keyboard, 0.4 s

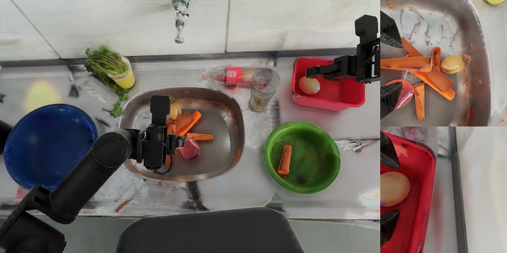R 373 791 453, -30 90 33, 95 31 4, 68. L -115 821 259, 0 92 39, 100 3 -8, 57. Camera 958, -5 94 34, 100 5 0

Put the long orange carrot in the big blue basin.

R> d7 r27 s6 L> d2 f8 w3 x1
